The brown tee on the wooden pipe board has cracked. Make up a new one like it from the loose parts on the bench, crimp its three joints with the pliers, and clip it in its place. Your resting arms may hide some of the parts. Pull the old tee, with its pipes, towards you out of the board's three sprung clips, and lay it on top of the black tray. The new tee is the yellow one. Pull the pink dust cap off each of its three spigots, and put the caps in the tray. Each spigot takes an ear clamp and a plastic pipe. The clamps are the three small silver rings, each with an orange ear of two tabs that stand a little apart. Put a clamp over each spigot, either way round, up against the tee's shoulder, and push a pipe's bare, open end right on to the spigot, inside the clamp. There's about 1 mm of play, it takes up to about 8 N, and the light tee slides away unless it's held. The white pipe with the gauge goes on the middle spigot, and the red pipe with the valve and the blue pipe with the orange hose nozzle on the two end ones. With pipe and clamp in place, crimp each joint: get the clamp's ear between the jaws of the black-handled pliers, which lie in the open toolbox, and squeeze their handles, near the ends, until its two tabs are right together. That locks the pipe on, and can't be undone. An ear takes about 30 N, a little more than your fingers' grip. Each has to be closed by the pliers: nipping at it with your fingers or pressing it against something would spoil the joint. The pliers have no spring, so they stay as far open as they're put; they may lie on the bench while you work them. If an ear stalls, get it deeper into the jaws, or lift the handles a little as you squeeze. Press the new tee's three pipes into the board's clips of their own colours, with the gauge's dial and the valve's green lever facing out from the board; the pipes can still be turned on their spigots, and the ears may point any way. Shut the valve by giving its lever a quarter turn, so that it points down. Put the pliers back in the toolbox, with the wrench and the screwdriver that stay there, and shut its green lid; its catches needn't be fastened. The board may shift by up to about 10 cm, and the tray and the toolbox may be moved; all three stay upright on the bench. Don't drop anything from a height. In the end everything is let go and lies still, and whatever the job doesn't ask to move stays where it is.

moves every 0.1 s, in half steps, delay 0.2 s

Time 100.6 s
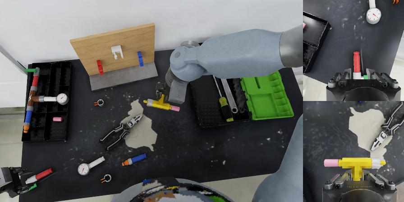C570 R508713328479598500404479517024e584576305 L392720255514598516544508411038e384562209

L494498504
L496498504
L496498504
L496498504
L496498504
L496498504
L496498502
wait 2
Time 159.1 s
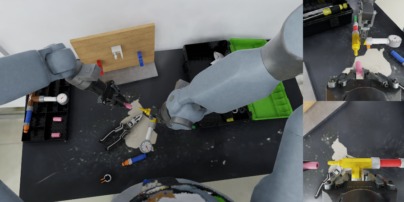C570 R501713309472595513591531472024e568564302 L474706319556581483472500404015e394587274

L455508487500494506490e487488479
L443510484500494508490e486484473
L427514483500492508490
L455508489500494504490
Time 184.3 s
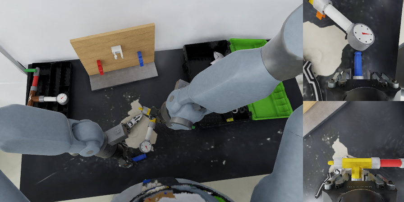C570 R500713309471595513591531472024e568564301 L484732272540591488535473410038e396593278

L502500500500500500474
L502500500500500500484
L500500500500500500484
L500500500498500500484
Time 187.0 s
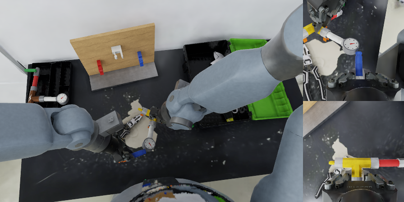C570 R500713309471595513591531472024e568564301 L484701273540591488535473410017e396566260

L482496631525542512490e556476540
R494498496 L480488659529550514490e567474544
R494498498 L476480659527554520490e575474545
L473474651524550526490e576478541
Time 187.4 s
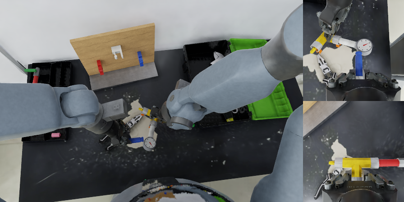C570 R501714309472595513591531472024e568564301 L481700289531594489511485402017e404562266

L476470635520544527490e570484534
L481470609517534523490e556490528
L489478573511520515490e535494516
L498490534504508504490e514498507
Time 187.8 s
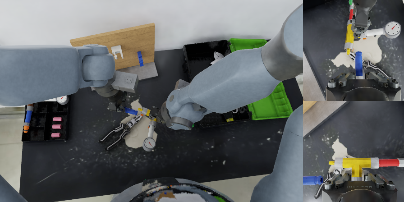C570 R500713309471595513591531472024e568564302 L475695318509600497474499404017e419558274

L501498510
hold
hold
hold
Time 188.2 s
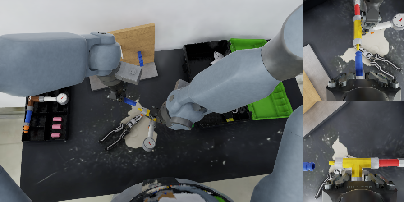C570 R500713309471595513591531472024e568564302 L475694321507600498470500405017e422558276

hold
L498514502
L500524502
L500528500
L500522502
L498518502e485522511
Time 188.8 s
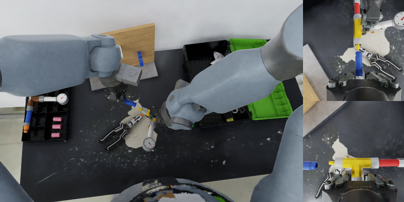C570 R500713309471595513591531472024e568564302 L475697321507600498470500405017e422560277

L500514504e483522509
L504512502
L502510502
L502510502
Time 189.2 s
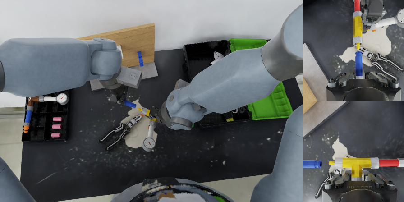C570 R500713309471595513591531472024e568564302 L474701321507600498470500405017e420563279

L500510502
L500506502
hold
hold
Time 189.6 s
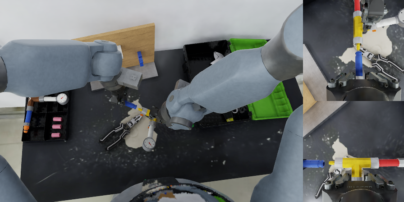C570 R500713309471595513591531472024e568564302 L475702321507600498470500405017e420564280

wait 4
L500504500502498502490
L500510500
L502512494500500504490
L500512492
L502508494
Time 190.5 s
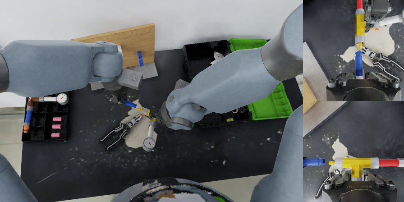C570 R500713309471595513591531472024e568564302 L474704322505600500471501404017e421565281

L502504494
L500502496
L500500496
L500500496
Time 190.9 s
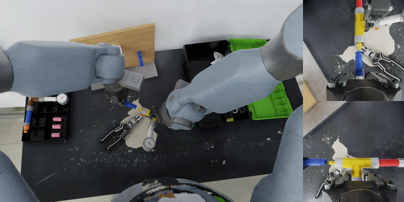C570 R500713309471595513591531472024e568564302 L474705322504600500471501404017e422565282

L500500496
L502500496
L502500496
L500500496
L500500496
L500502496
L500502496
L502500496
L502500496
L504502494
L506504492498500502490
L508504493
L510502495
L510500497
L512502497
L514502497e496510506
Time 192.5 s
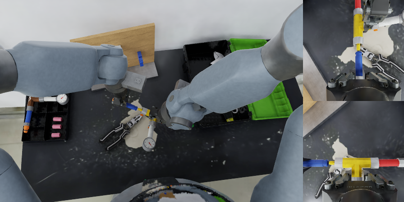C570 R500713309471595513591531472024e568564302 L475706321503600499472500404017e423566282

L514504495e496512506
L514504495
L512502495
R496498502 L510500497
